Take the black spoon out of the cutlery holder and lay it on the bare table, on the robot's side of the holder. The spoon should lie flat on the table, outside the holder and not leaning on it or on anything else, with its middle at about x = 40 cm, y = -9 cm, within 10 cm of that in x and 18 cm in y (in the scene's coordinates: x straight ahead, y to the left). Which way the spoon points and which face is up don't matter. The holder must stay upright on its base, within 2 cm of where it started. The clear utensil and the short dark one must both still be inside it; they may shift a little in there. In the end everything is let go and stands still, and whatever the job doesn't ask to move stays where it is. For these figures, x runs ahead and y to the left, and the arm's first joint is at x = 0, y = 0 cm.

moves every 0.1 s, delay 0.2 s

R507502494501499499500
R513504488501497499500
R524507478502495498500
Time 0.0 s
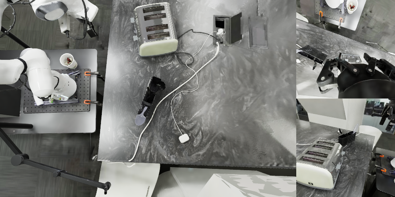C580 R429734378510599505472498596088e317674316

R532509470502493497500
R534510468502493497500
R535511467502493496500
R536511466502493496500
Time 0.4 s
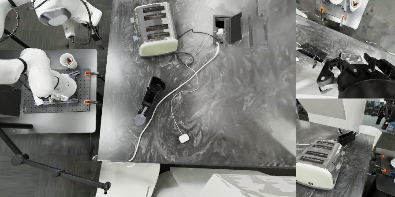C580 R435736373511599507468497595088e319673315

R537511465502492496500
R538511464502492496500
R538511464502492496500
R538511464502492496500
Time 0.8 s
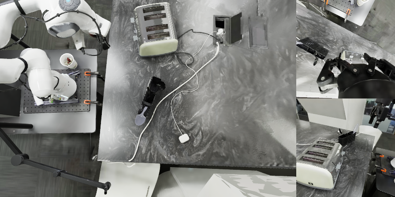C580 R445739364514598511462495592088e322672315

R538511464502491496500
R539511464502491496500
R539511464502491496500
R539510464502492496500
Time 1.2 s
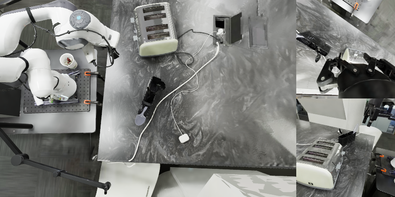C580 R455742354517597515455493589088e327669314

R540509464502492496500
R541508465502492496500
R542507465502492496500
R543507466503491496500
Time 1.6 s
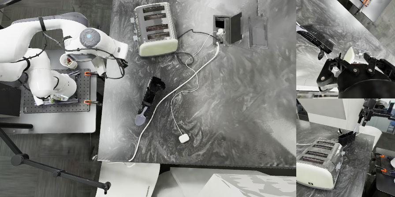C580 R465746344519596520449493585088e334667313

R543507468503491496500
R544507470504491496500
R544507471504492497500
R545506472504492497500
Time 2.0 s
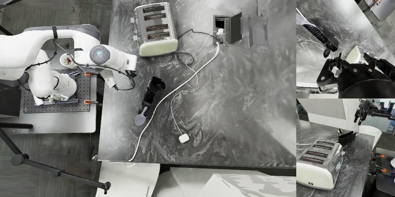C580 R475749333521595522442494581088e343665313

R546507471504492496500
R547508470504491496500
R547508470504491496500
R547510470503491496500
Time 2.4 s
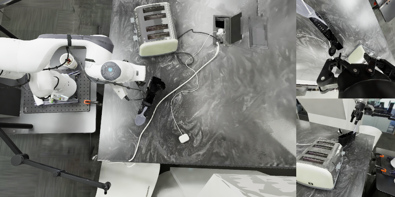C580 R485752324522594527436493577088e354664313

R547512471503492496500
R546513473503492497500
R535509482502493498500
R531510486502493498500
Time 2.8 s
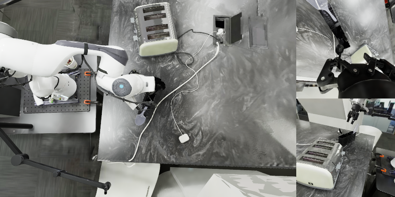C580 R495755316524592531431493572088e365663315

R528510490502494499500
R526510491503494499500
R524510490503495499500
R521509491502496499500
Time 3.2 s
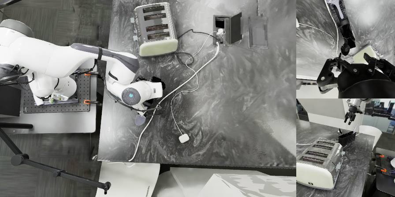C580 R504760310525591534427494568088e377665318

R517506492502496499500
R513505496502497499500
R511504498502497499500
R510504500502498499500
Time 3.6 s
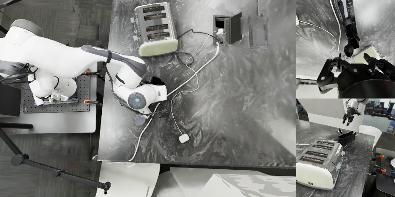C580 R509764308524590535425494566088e384667319

R509504500502498499500
R509505500502498499500
R509503500
R508501499
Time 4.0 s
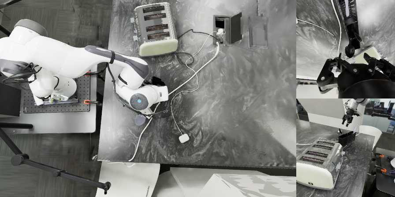C580 R510766308524590535425494566088e387668320

R507499499
R507497499
R506496499
R505497499
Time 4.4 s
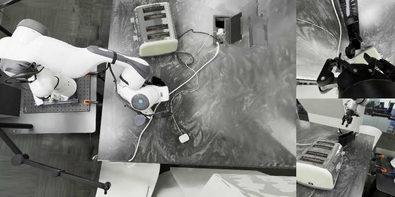C580 R511767308524590536424494565088e388668320

R503499500
hold
hold
hold
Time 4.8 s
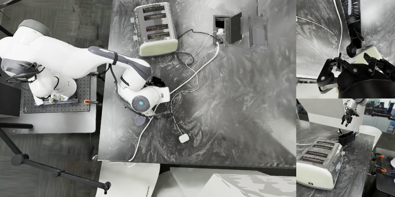C580 R512766308525590537424495565088e389669320

hold
hold
hold
hold
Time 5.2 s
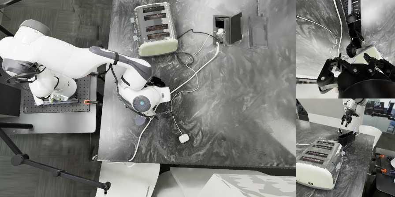C580 R513767308524590537424494564088e390669321

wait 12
R501505503
R503511506
R507522511501501501500
R510534515
R512541516501501501500
R515545515500501500500
R514538510
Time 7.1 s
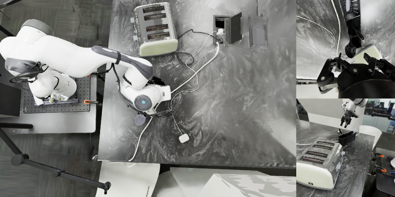C580 R514771312523589540424491564088e392670322

R512530505499501499500
R510518500499501499484
R508509496499501498484
R508503495498501498488
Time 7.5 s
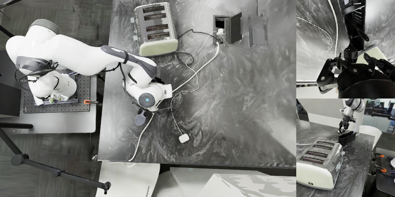C580 R515781317522589541424489564086e398673324

R508502495498501498500
R507502496498501498500
R507503496
R506504496
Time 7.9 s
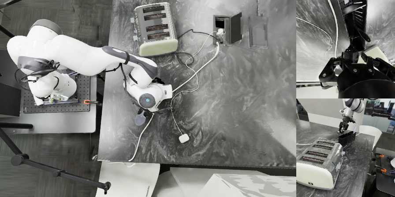C580 R516782317522588541425489565072e398673324

R504504497
R503503498
R502501499
R501500500
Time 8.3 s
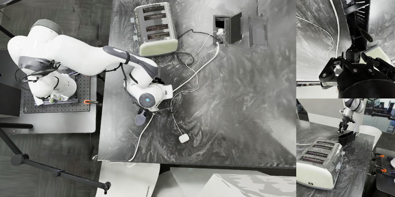C580 R517782316523589540425490566072e399674324

R500499500500500500460
R499499500500500500460
R499499500500500500460
R499500500500500500460
